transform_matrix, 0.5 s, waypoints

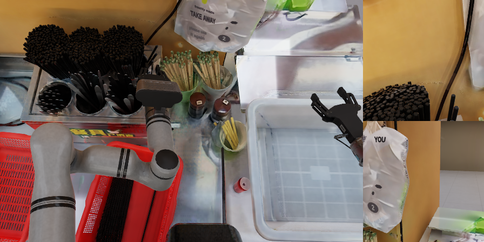R 424 -338 338, 93 22 -29, 23 -97 1, 66. L 530 119 296, 92 15 -35, 2 -94 -34, 25. Camera 122 37 975, 35 0 -94, 0 -100 0
right matrix: 0.275 0.235 0.932 0.424 0.081 -0.972 0.221 -0.338 0.958 0.014 -0.286 0.338; gripper: 0.066
left matrix: 0.383 0.023 0.923 0.530 -0.302 -0.942 0.149 0.119 0.873 -0.336 -0.354 0.296; gripper: 0.025

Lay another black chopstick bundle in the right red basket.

left matrix: 0.385 0.025 0.922 0.546 -0.303 -0.941 0.152 0.123 0.872 -0.338 -0.355 0.290; gripper: 0.000
